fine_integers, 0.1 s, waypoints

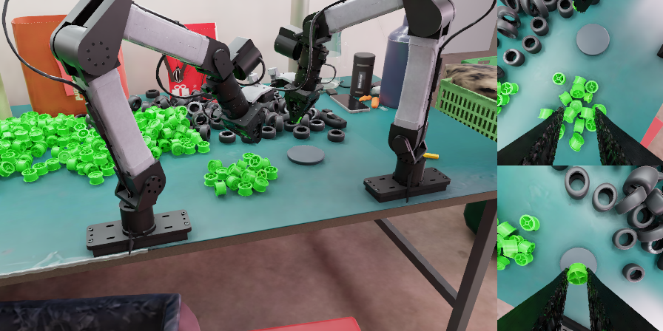R 256 -131 111, 15 13 -98, 60 -80 -1, 27. L 158 30 120, 26 -42 -87, -86 -52 0, 46. Camera -727 307 547, 84 -26 -48, -30 -96 0
25630,-13118,11069,-28984,-9648,-2779,2664,15783,3008,12039,24501,-13880,6566,4607

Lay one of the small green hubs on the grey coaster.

24740,-15114,6262,-29901,-9534,75,1576,16684,2605,7967,24787,-15804,5814,4552
